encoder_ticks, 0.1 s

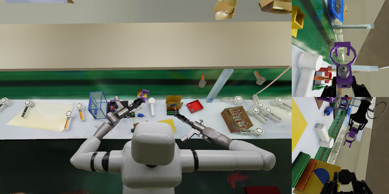R joints 93 92 -142 -115 -51 -1 -34, 362 -202 156, 65 74 -18, -7 29 95, 28. L joints -11 40 34 -101 -128 18 4, 488 50 152, 64 -77 -10, 7 -7 99, 30. Camera -139 25 1234, 52 -1 -85, -1 -100 0
3104,3090,437,739,1471,2032,1659,28,1919,2507,2433,897,587,2252,2090,30

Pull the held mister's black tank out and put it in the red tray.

3125,3128,468,768,1433,1964,1674,0,1919,2507,2433,897,587,2252,2090,0
